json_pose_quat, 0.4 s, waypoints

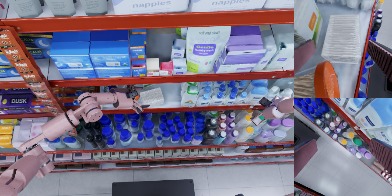R 382 -439 144, 27 1 -96, 64 -75 17, 81. L 513 30 51, 29 -69 -66, -95 -31 -10, 81. Camera 0 39 1188, 41 -1 -91, -4 -100 0
{"right": {"position": [0.382, -0.439, 0.144], "rotation": [0.044, 0.927, 0.349, 0.130], "gripper": 0.081}, "left": {"position": [0.513, 0.030, 0.051], "rotation": [0.205, 0.726, -0.551, 0.357], "gripper": 0.081}}

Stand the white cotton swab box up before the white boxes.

{"left": {"position": [0.517, 0.015, 0.031], "rotation": [0.208, 0.726, -0.551, 0.356]}}
